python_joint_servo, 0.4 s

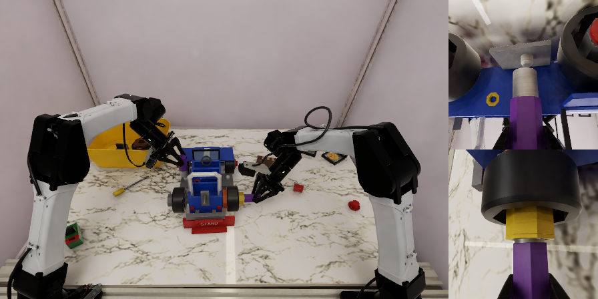R joints 30 122 90 -59 -44 -57, 289 -107 62, -35 60 -72, 92 6 -39, 26. L joints -20 128 114 -72 44 -106, 387 143 129, -16 -67 -73, 99 -13 -10, 29. Camera -161 -1 647, 76 0 -65, 0 -100 1
right.servo_j([0.515, 2.129, 1.573, -1.036, -0.773, -0.995])
right.gripper.move(0.026)
left.servo_j([-0.353, 2.227, 1.997, -1.255, 0.767, -1.843])
left.gripper.move(0.029)

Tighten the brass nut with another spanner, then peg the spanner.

right.gripper.move(0.000)
left.servo_j([-0.362, 2.227, 1.929, -1.178, 0.769, -1.843])
left.gripper.move(0.000)
